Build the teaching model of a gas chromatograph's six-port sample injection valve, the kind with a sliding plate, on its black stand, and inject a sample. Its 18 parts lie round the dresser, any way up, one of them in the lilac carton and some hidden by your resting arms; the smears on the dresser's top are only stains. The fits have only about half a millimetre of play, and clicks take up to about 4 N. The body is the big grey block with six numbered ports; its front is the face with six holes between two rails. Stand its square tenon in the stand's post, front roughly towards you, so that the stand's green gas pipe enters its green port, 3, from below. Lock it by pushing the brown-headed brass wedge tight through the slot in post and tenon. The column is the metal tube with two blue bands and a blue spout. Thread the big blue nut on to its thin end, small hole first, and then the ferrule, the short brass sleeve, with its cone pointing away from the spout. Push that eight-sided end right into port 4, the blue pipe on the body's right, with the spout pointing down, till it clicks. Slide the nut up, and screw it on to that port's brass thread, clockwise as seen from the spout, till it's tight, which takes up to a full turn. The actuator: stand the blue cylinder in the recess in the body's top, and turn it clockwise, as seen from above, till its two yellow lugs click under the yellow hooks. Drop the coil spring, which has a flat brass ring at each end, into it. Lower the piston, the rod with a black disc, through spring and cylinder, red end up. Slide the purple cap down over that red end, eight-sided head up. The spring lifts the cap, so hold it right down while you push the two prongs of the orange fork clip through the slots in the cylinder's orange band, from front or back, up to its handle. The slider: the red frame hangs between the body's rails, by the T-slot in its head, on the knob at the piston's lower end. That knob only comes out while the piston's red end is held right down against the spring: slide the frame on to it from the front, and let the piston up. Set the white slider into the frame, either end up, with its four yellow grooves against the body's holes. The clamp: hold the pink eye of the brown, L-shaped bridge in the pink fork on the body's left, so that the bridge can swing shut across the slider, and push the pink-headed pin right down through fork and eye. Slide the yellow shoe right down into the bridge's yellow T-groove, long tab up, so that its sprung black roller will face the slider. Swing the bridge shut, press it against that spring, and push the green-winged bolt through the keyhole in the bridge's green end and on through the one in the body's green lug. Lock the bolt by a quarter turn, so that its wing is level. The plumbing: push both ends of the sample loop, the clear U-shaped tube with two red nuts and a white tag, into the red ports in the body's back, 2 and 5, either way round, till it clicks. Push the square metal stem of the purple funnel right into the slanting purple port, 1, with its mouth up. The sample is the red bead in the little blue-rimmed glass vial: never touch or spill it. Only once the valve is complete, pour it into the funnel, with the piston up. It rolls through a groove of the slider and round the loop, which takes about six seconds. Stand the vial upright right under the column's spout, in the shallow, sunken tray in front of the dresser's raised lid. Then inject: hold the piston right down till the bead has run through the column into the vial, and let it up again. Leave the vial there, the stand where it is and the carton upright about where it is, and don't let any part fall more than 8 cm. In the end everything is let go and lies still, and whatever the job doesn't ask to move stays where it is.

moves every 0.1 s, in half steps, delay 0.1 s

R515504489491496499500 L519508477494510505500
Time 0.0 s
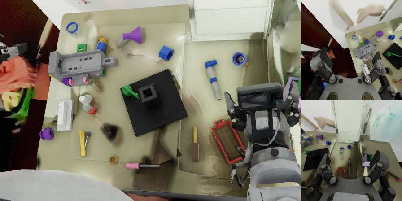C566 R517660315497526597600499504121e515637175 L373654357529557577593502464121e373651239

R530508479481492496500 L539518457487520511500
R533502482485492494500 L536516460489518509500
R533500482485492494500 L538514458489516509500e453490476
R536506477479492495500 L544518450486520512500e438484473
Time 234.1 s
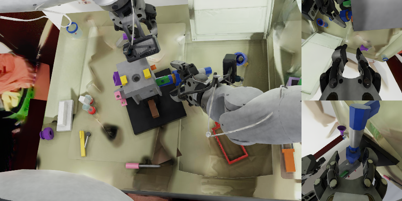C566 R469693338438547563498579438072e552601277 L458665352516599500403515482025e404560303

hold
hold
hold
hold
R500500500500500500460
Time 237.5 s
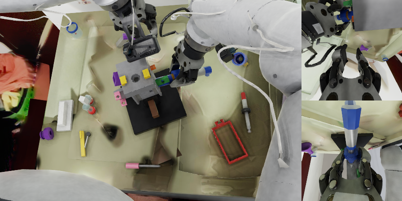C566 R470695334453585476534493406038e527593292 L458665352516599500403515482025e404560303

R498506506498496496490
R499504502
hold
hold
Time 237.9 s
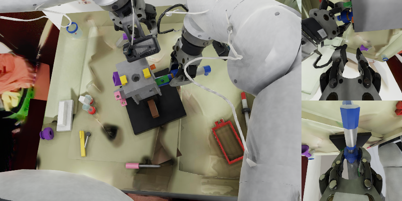C566 R469695335455585472536488408038e519593294 L458665352516599500403515482025e404560303

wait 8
R500504500501500498536
R500504500501500498536
R498502499500500500530
R498500499500500500511
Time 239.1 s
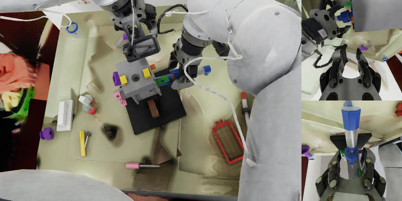C566 R470695335456585472536489407066e519593294 L458665352516599500403515482025e404560303

hold
hold
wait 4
R500500500511504505500
R499500502523508509500
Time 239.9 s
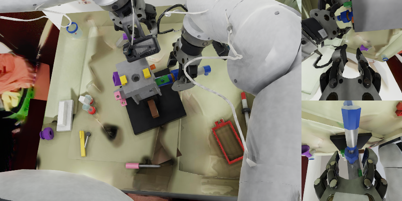C566 R469695336455586475536491407072e520592294 L458665352516599500403515482025e404560303

R505496496527510510500
R504494498527512510500
R504494495526512512500
R502494497526510512500
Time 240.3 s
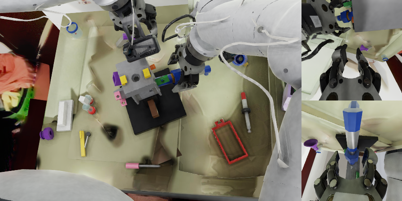C566 R469696336448586496529513405072e531586291 L458665352516599500403515482025e404560303

R502494497526510512500e543488482
R502496497527510510500
R506500495526508509500
R505500494526508509500
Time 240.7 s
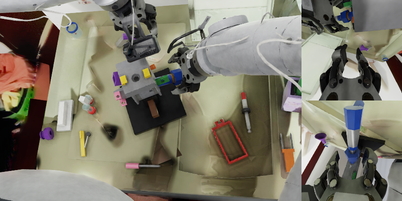C566 R469694337442580518520535409072e539584287 L458665352516599500403515482025e404560303

R504500495527510510500
R503502492526510512500
R503504492525510510500
R505504494526510509500
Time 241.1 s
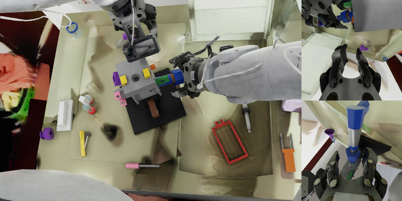C566 R469694338439569538510555417072e545587284 L458665352516599500403515482025e404560303

R502504494527510510500
R503506492525510510500e518542481
R501506491525508510500e516546482
R501502496526510512500
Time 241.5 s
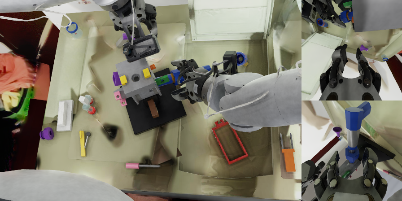C566 R469693338437554556501572431072e548593281 L458665352516599500403515482025e404560303

R502506494514506505500
R502508494
hold
hold
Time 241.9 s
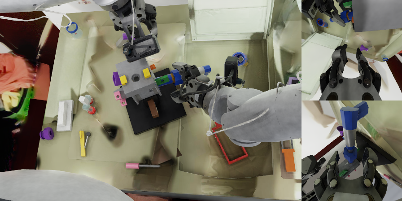C566 R470694337438547562496578437072e549598280 L458665352516599500403515482025e404560303

hold
R502500501502500501460
R502500501502500501460
R500500500500500500460
R500500500500500500460
